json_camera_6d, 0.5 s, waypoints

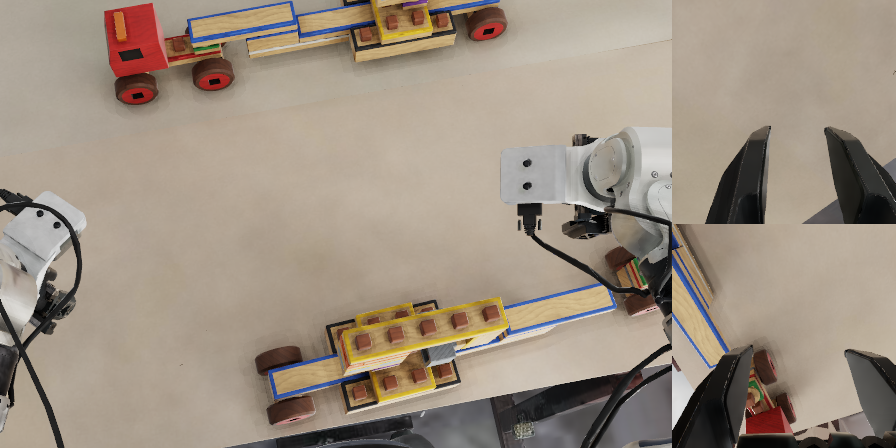R 234 -25 805, -2 15 99, 3 -99 15, 55. L -285 73 825, 10 18 98, 82 54 -18, 30. Camera 929, 0 -32 -95
{"right": {"position": [0.234, -0.025, 0.805], "rotation": [-0.999, -0.032, -0.011, 0.030, -0.988, 0.154], "gripper": 0.055}, "left": {"position": [-0.285, 0.073, 0.825], "rotation": [0.559, -0.823, 0.097, 0.824, 0.538, -0.179], "gripper": 0.030}}

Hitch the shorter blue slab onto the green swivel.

{"right": {"position": [0.283, 0.063, 0.861], "rotation": [-0.961, 0.259, 0.092, -0.221, -0.927, 0.303], "gripper": 0.056}, "left": {"position": [-0.285, 0.073, 0.825], "rotation": [0.559, -0.823, 0.097, 0.824, 0.538, -0.179], "gripper": 0.029}}
